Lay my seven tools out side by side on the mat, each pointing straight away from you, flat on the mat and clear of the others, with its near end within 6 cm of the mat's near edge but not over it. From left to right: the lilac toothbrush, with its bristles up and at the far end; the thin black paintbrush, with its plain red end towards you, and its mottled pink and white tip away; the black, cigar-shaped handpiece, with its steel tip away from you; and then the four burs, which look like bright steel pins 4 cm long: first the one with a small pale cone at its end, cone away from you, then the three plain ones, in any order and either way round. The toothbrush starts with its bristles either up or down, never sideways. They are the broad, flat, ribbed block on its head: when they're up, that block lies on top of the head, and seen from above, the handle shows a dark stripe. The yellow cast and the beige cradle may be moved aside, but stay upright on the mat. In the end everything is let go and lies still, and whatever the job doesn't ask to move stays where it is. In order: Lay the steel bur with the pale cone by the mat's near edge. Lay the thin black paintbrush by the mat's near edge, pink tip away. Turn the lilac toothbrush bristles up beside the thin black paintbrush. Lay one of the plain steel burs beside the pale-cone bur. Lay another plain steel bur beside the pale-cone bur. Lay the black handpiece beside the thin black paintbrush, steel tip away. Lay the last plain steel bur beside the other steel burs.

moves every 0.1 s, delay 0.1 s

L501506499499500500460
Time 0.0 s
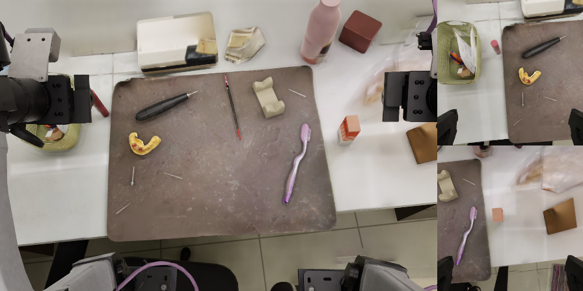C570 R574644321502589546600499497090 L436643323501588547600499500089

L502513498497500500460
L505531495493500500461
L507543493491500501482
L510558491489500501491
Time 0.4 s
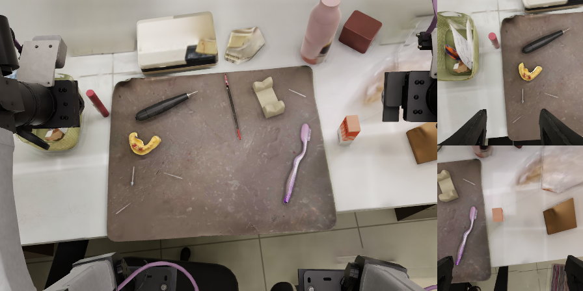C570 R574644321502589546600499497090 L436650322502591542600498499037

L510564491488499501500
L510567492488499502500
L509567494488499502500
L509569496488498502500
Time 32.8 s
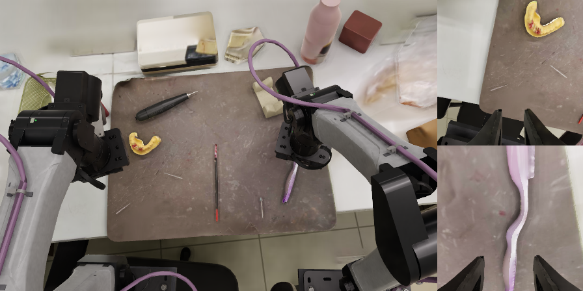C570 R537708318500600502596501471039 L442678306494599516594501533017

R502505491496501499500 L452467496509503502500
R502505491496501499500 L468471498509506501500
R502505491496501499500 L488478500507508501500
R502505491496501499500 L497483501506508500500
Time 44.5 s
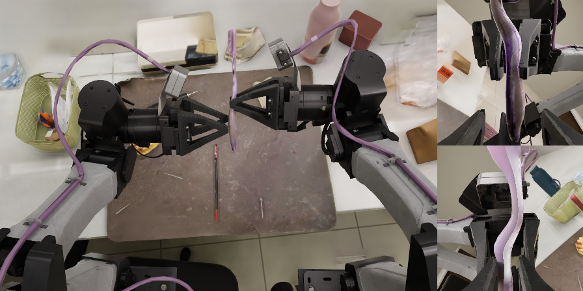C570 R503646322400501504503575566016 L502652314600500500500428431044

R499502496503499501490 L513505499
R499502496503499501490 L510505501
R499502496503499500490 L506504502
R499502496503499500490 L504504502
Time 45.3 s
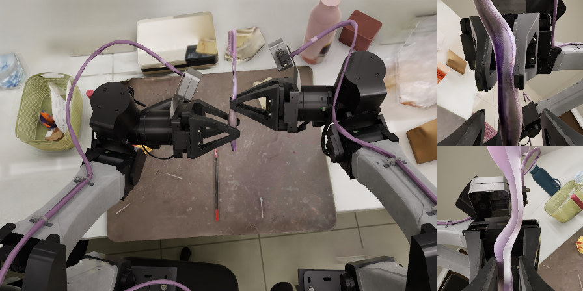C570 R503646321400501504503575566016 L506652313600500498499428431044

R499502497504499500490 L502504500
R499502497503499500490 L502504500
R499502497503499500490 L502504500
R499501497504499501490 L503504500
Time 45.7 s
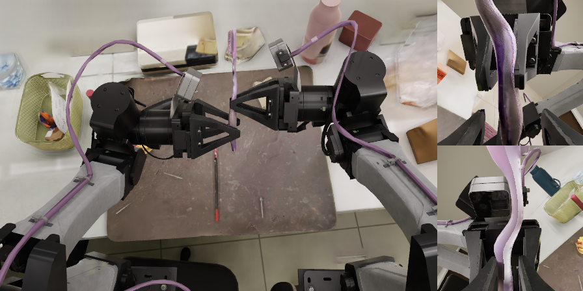C570 R503647321400501504503575566016 L506652313600500498499428430044

R499501497504499501490 L502504500
R499500497505499501490 L502504499
R499501497504499501490 L501503499
R499502497503499501490 L501504499
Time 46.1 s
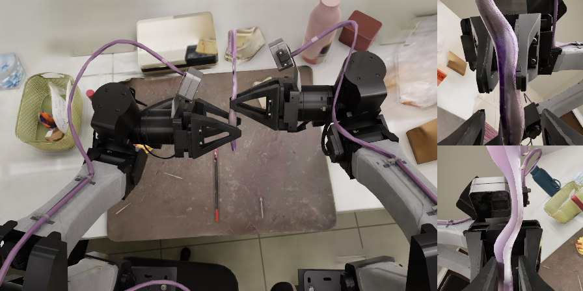C570 R503646321400501504503575567016 L506652313600499498498429430044

R499502497503499500490 L500504499
R499503497503499500490 L500504499
R499503497 L501504499
R499502497504499501490 L501504499
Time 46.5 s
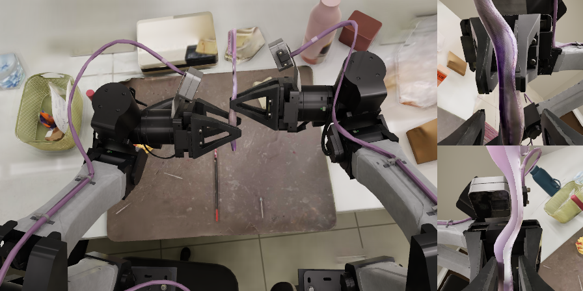C570 R503647321400501504503575566016 L506652313600499498498429430044

R499501497504499501490 L500504499
R499501497504499501490 L500504499
R499502497503499500490 L501504499
R499503497503499500490 L501504499
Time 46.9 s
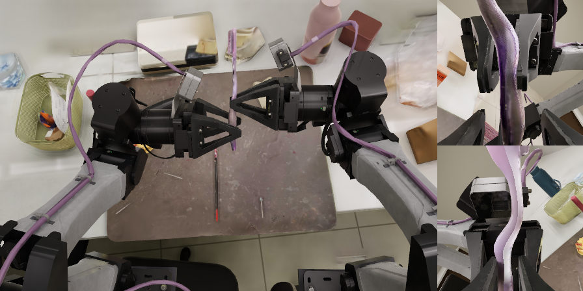C570 R503646321400501504503574567016 L506652313600499498498429430044

R499503497 L500504499
R499501497504499501490 L500504499
R499501497504499501490 L501504499
R499501497504499501490 L501504499
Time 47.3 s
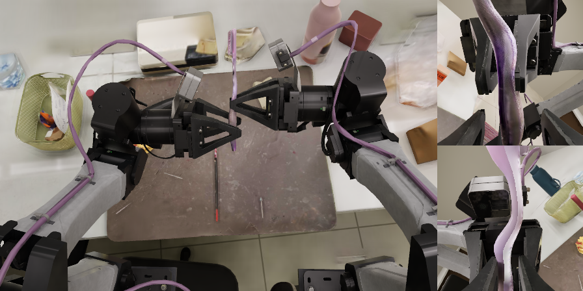C570 R503646321400501504503575566016 L506652313600499498498429430044

R499502497503499500490 L500504499
R499502497503499500490 L500504499
R499502497503499500490 L501504499
R499501497504499501490 L501504499
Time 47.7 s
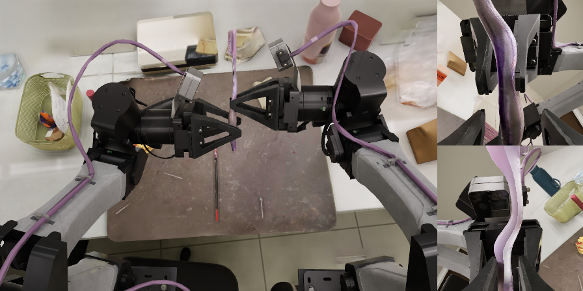C570 R503647321400501504503575566016 L506652313600499498498429430044

R499501497504499501490 L500504499499500500460
R499500497504499501490 L500504499499500500460
R499502497504499501490 L500504499499500500475
R500503499 L501502498500500500487
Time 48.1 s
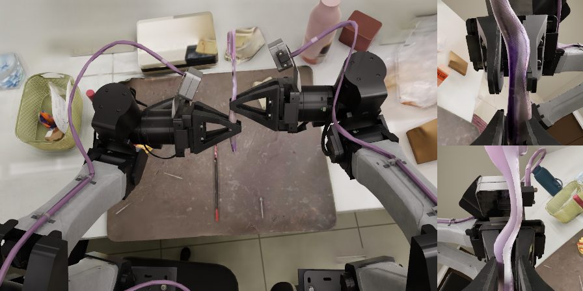C570 R503646321400501503502574567016 L506653314600500499499428431013

R499503499 L500502498500500500487
R499503499 L500502498500500500487
R499503499502500500531 L500502497
R499503499502500500531 L500502497
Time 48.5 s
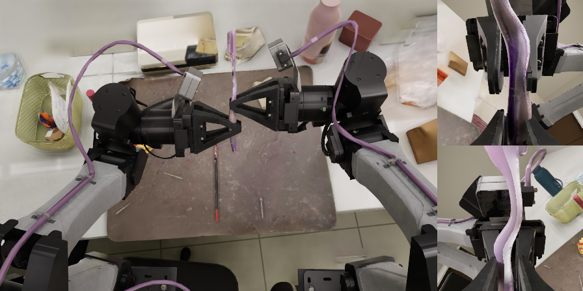C570 R503646321400501503502574567018 L506653314600499499499428430013

R500503499502500500525 L501502497
R499503499503500500500 L501502497
R499502499503500500500 L500502497
R499502499504500501500 L500502497
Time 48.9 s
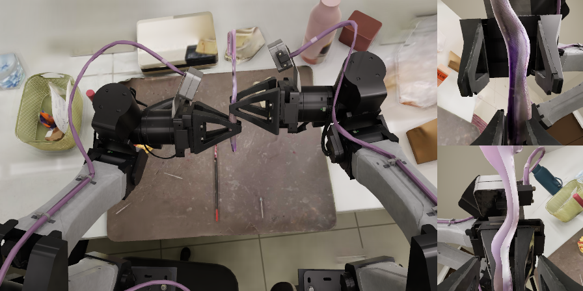C570 R503646321400501502502575566046 L506653314600499499499428430013

R505501499504500501500 L500502498
R510501499504500501500 L500502498
R522502506502504500500 L491502499
R533502513500509499500 L482503501499499501490
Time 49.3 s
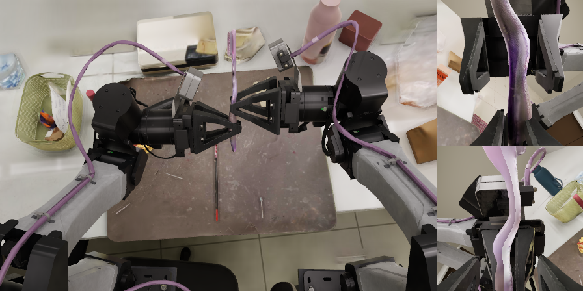C570 R504646321400501503503574567046 L506653314600499499499428430013

R538506533494523495500 L481513520486488504490
R536510548490534491500 L484524537474477508490
R540520555487542483500 L490541544465468515490
R549531556484548476500 L490552549460462522490
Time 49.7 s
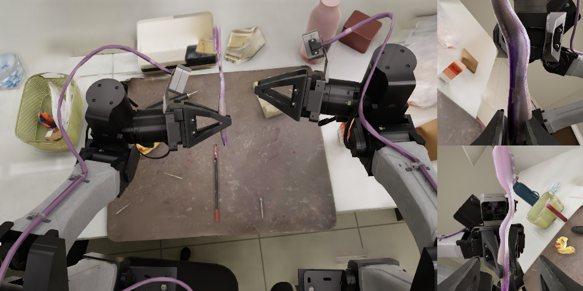C570 R515646330403506525520579558046 L502658320599505511510418443013

R563543541481547469500 L484567536459461532490
R573551525478545464500 L478579520458463539490
R581550506478538462500 L479584487460474547490
R585547493478532462500 L482583460462485552490
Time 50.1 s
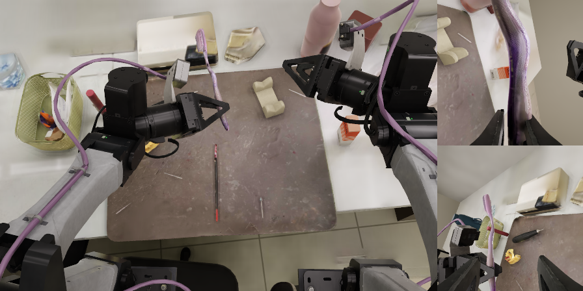C570 R532655342429538560561575525046 L499674331584540537547413487013

R585540478478526464500 L478572436466496556490
R582535467478521465500 L469561424470503559490
R575529454477516467500 L450544419475509562490
R571523446475513469500 L437530418479514565490
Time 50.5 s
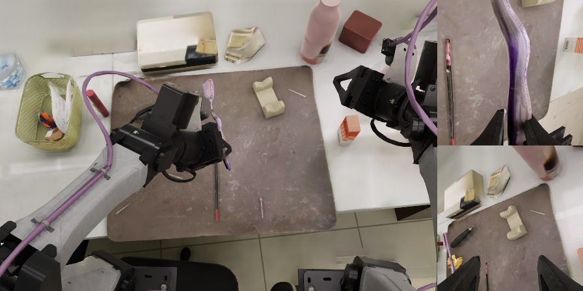C570 R557664336465570563584552489046 L498692314551584519584447510013

R563518438473509472500 L440540438485513553490
R558514432471507474500 L448554457490510540490
R546510431471504477500 L461558477494504525490
R537507432472502481500 L473552488497502515490
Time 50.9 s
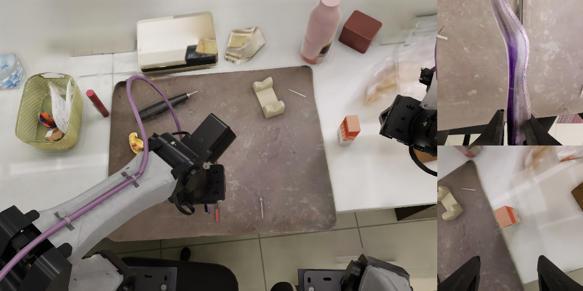C570 R576668318493589545591524467046 L487705296509600501600491502013

R525504447478499486500 L489533499501502506490
R518503460483499490500 L496523503502502502490
R511502477489498494500 L497516501
R508501489494498496500 L495513498
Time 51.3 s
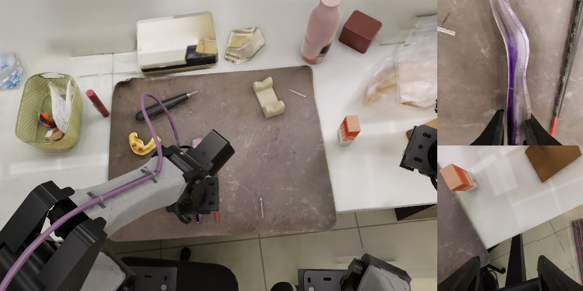C570 R583668303505596526593505462046 L483716295503600500600497502013

R506500497497498497500 L493509496499501503490
R505500500499499497500 L492507495499501504490
R505500502 L491505494498501504490
R505500503 L490505493498501505490
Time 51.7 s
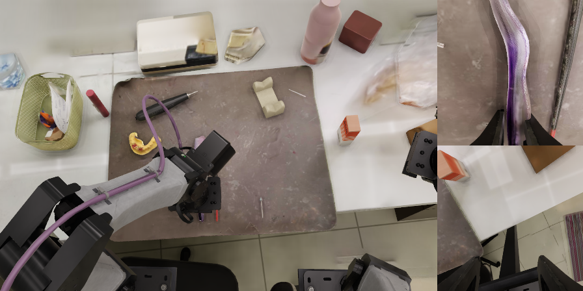C570 R584668300507597522593502463046 L484718296504600503600496502013

R504501503 L490505492497501505490
R504500503 L489505491497501505490
R504500503 L490505491497501505490
R504501503 L490504491497501505490
R504500503 L490504491497501505490
R504500503 L490504491497501505490
R504500503 L490504491497501505490
R504500503 L490504491497500505490
R504500503 L490504491497500505490
R503500503 L490504491497500504490
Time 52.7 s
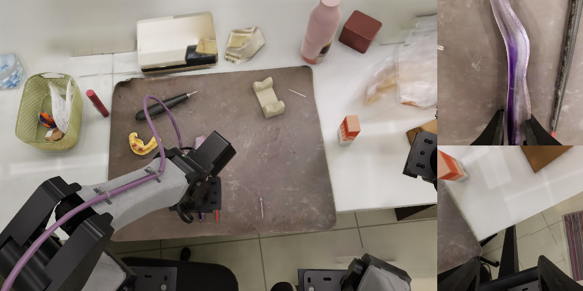C570 R584668300507597522593501463046 L484718296504600503600496501013

R503500503 L490504491497500504490
R503500503 L490504491496500504490
R502501503 L490504491496500504490
R502501503 L490504491496500504490
R502501503 L490504491496500504490
R502501503 L490504492496500504490
R502501503 L490504491496500504490
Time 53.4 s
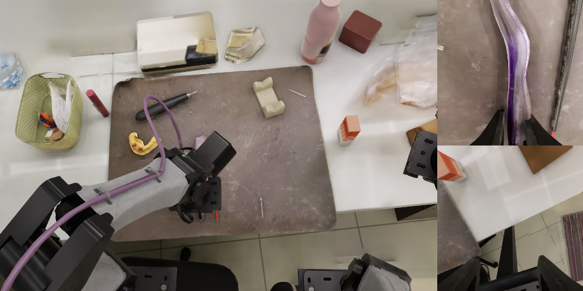C570 R584668300508597522593500464046 L484718296504600503600496501013

R501501502 L491504491497500504490
R501501502 L491504491497500504490
R501501501 L491504491497500504490
R501501501 L490504492497500504490
R501501501 L490501492497500504514
R501501502 L490498492497500504500
R501501502 L490498491496500504514
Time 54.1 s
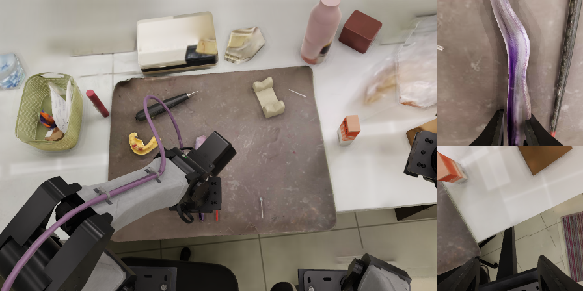C570 R584668301508597522593500464046 L485718296504600503600496501019

L489499491497500505500
L493498494498500503500
L497498498
L496498498
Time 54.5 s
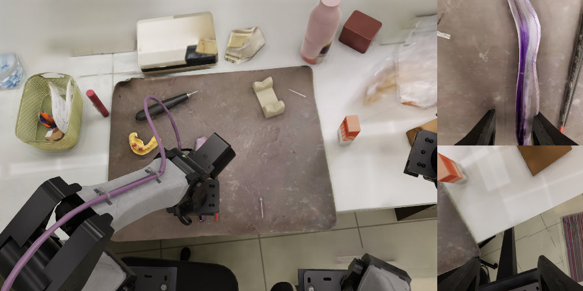C570 R584668301509597522593500464046 L483718295501600501600499500027

L497498498
L497491498
L497484498
L493464499499502501500
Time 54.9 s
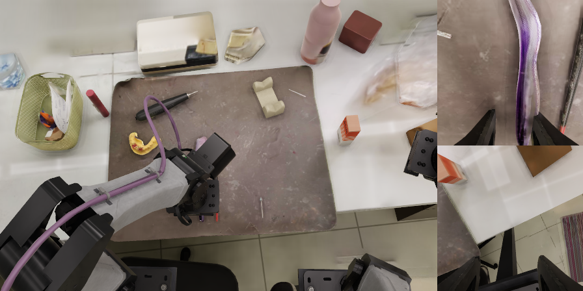C570 R585669301508597522593500464046 L483718295501600501600499500027

L494445503501504499500
L473443507503520497500
L447453503502535498500
L423474496499550501500
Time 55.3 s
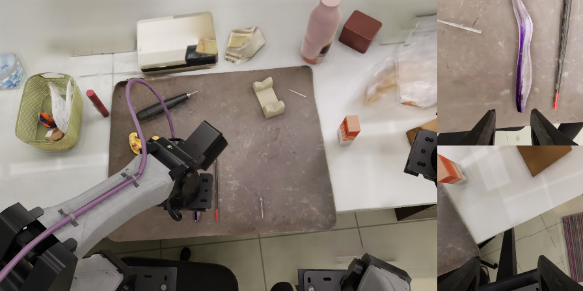C570 R585669301508597522593500464046 L477705296501600502600499493027

L417489491498562503500
L423506490497566503500
L427515494499568501500
L447522498501556499500
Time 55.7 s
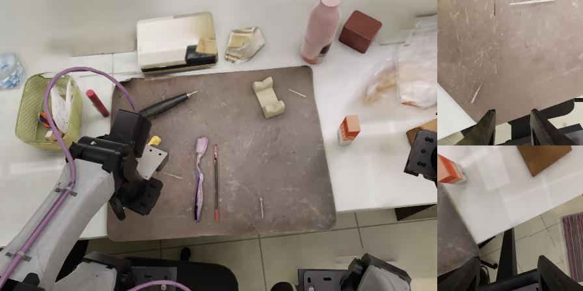C570 R585669301508597522593500464046 L453702294500600498589500455027

L467525503503544498500
L486517509505531498500
L499506516507520498500
L501499517508511498500
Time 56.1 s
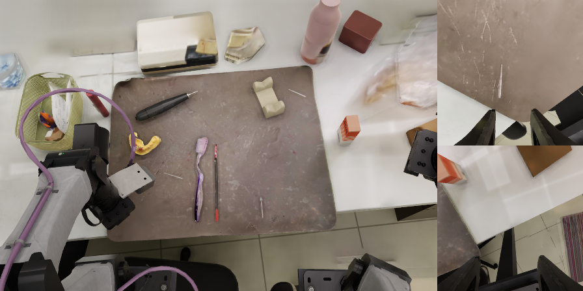C570 R585669301508597522593500464046 L442710291499600494568496427027

L501498513507506498500
L502498510505503498500
L502498509505501498500
L502497509504500498500
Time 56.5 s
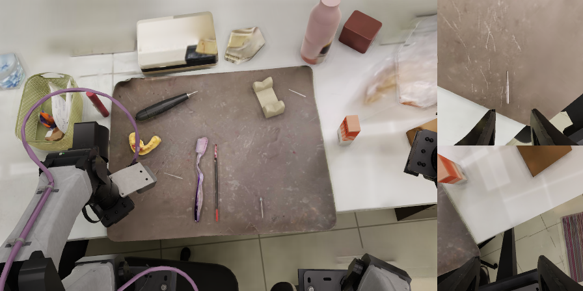C570 R585669301508597522593500464046 L442710292499600496562498422027

L502497508504500498500
L502497508504500498500
L502497508504500498500
L502497508504499498500
L502497508504499498500
L502497508504499498500
L502497508504499498500
L502497508504499498500
L502497508504499498500
L502497507504500499500
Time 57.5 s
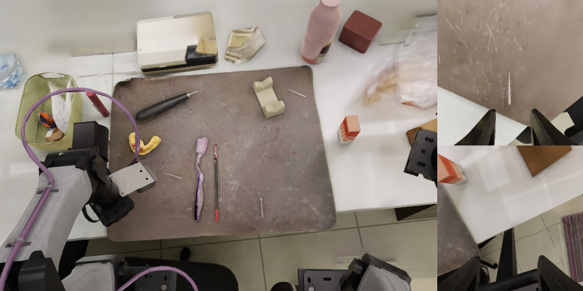C570 R585669301508597522593500464046 L442710293499600497562498422027

L502497506503500499500
L502497505
L502497504
L502497504
L502497504
L502497504
L502497504
L502497504
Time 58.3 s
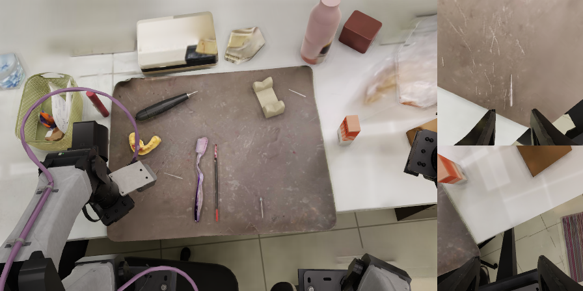C570 R585669301508597522593500464046 L442710294500600498562499422027

L501498503
L500498503
L500499503
L500499502
L499501502
L498504502
L498506501501501500500
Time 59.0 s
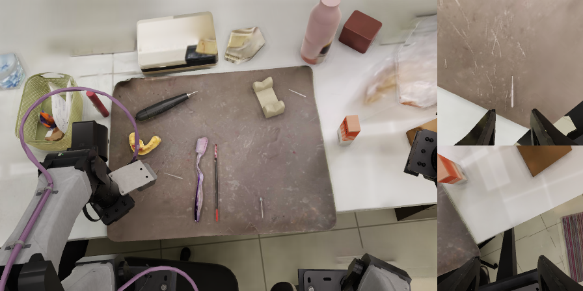C570 R585669301508597522593500464046 L442710294500600499562499422027

L498509499
L498512497500502500500
L498512496
L498512497
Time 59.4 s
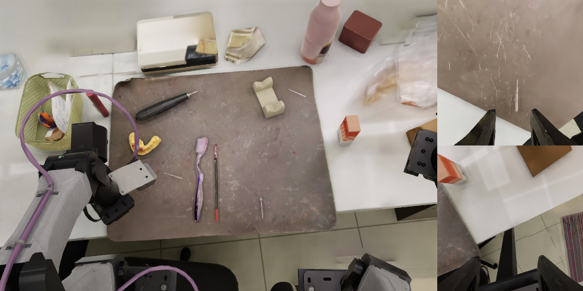C570 R585669301508597522593500464046 L441711295500600502562501421027

L498512498
L499512497
L499512497
L499513496
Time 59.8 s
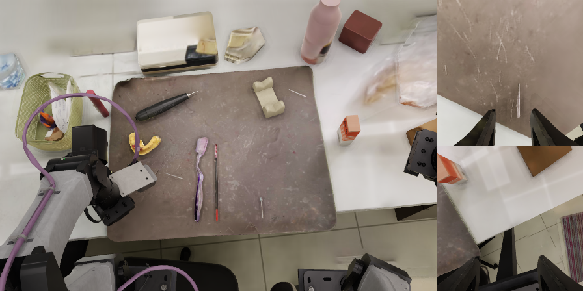C570 R585669301508597522593500464046 L441714295500600502561502421027

L499513496
L500513496
L500513497
L500512497
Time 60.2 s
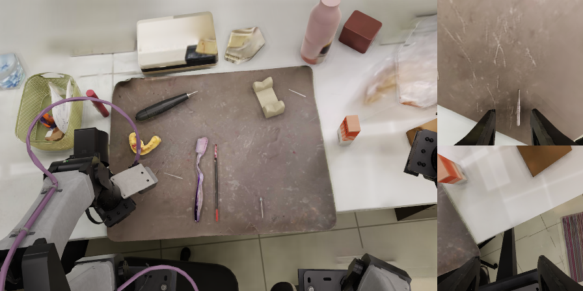C570 R585669301508597522593500464046 L441716295500600502561502421027

L500512497
L500512497
L500512497
L500500500500500500500
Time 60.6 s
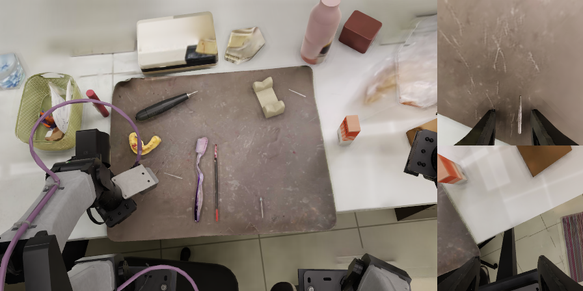C570 R585669301508597522593500464046 L441718295500600502561502421027

hold
L500499500
hold
L500501501
L500502501
L500502501500500500477
L500502501500500500477
L500502501500500500489
L500502499
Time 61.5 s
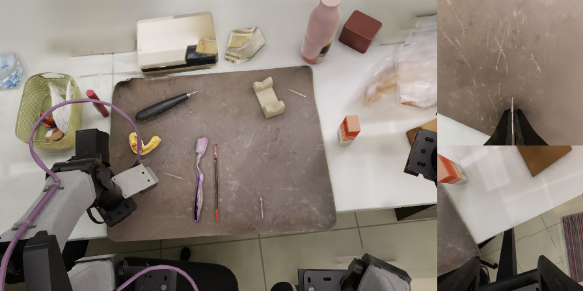C570 R585669301508597522593500464046 L441718296500600503561503421001

L500502499
L500502499
L500495498
L500488498
L501471497
L502457497497501500500
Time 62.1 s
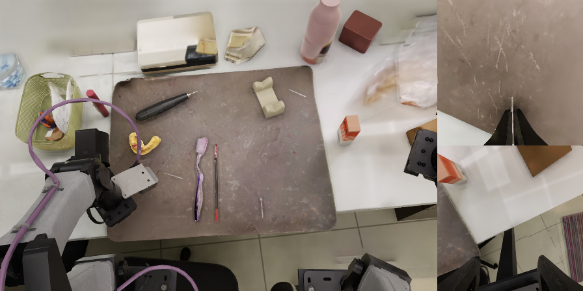C570 R585669301508597522593500464046 L441716296500600504561503421001

L503458494496501500500
L504468488493501499500
L504485483491500499500
L503494484492500499500
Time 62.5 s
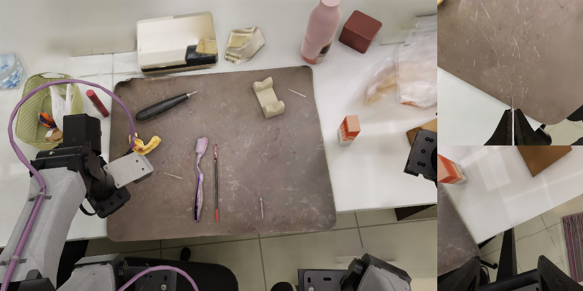C570 R585669301508597522593500464046 L441704298500600506560505420001

L502498490495500500500
L502498494
L501498497
L501498498
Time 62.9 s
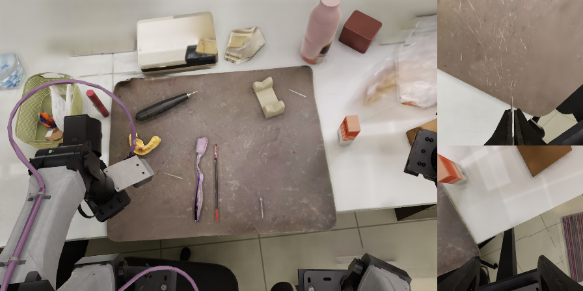C570 R585669301508597522593500464046 L441704295500600501560501420001

L500498498
L500498498
L500498498
L500498498
L500498498
L500498499
L500498500
hold
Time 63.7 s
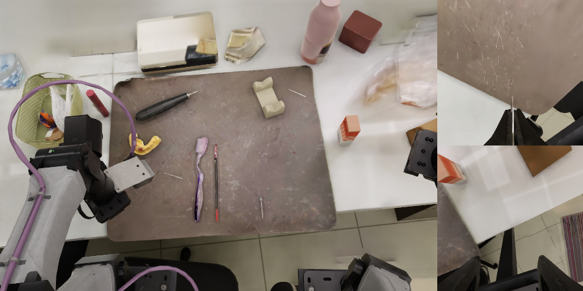C570 R585669301508597522593500464046 L442703294500600500560500420001

hold
hold
L509497501500497500500
L518496500500494500500
L542494499500486500500
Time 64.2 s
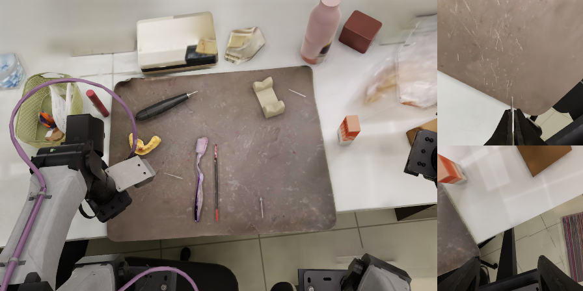C570 R585669301508597522593500464046 L443703295500600500560500420001

L559493498500477500500
L574495498500469500500
L577498498500461500500
L579502499499457500500
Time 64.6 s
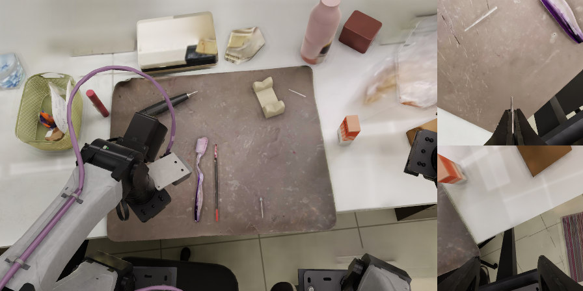C570 R585669301508597522593500464046 L464700294500600501567500426001

L581502502500455500500
L583502506502454499500
L585502506502455499500
L585503504502456499500
